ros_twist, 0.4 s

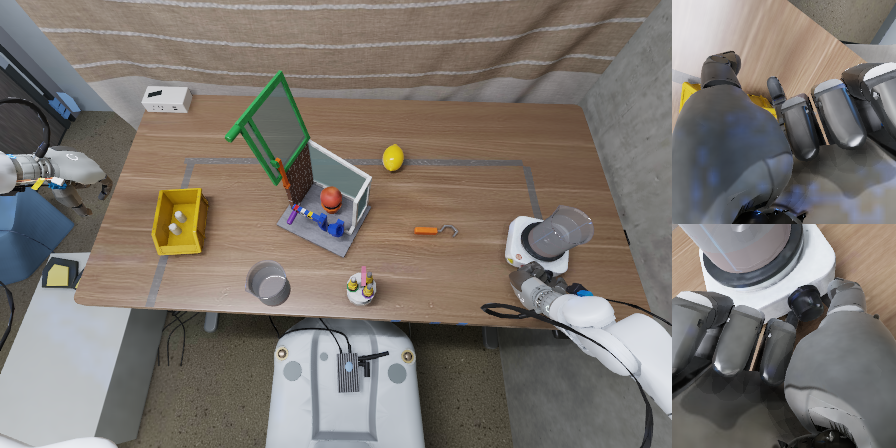R 392 -506 36, 63 -70 -33, -42 -67 61, 42, tips -58 -136 238, -55 -189 239, -26 -143 137, -5 -145 133, 14 -152 126. L 511 584 183, -16 43 -89, 95 -17 -25, 35, tips -61 147 218, -61 192 219, -29 154 120, -8 155 117, 11 162 110. Camera 146 2 863, 42 2 -91, 2 -100 -2

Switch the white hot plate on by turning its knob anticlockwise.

right_twist: {linear: {x: -0.034, y: 0.012, z: -0.001}, angular: {x: 0.00, y: 0.00, z: 0.00}}
right_gripper: {position: 0.045}
right_thumb: {thumb_x: 0.000, thumb_y: 0.000, thumb_z: 0.000}
right_index: {index_x: 0.000, index_y: 0.000, index_z: 0.000}
right_middle: {middle_x: 0.000, middle_y: 0.000, middle_z: 0.000}
right_ring: {ring_x: 0.000, ring_y: 0.000, ring_z: 0.000}
right_little: {little_x: 0.000, little_y: 0.000, little_z: 0.000}
left_twist: {linear: {x: 0.000, y: 0.000, z: 0.000}, angular: {x: 0.00, y: 0.00, z: 0.00}}
left_gripper: {position: 0.038}
left_thumb: {thumb_x: 0.000, thumb_y: 0.000, thumb_z: 0.000}
left_index: {index_x: 0.000, index_y: 0.000, index_z: 0.000}
left_middle: {middle_x: 0.000, middle_y: 0.000, middle_z: 0.000}
left_ring: {ring_x: 0.000, ring_y: 0.000, ring_z: 0.000}
left_little: {little_x: 0.000, little_y: 0.000, little_z: 0.000}
